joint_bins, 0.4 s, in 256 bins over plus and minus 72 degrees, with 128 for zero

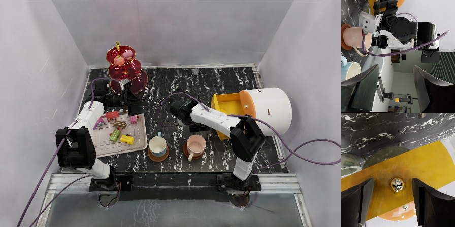R joints 49 103 79 -72 38 -40, 280 -179 137, 40 -47 -78, 91 11 40, 61. L joints 3 89 62 -24 85 -40, 284 141 248, 8 -99 -7, 3 -7 100, 54. Camera -168 -4 953, 51 2 -86, 0 -100 -2

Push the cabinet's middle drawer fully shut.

115 115 114 139 128 112 165 128 128 128 128 128 128 146
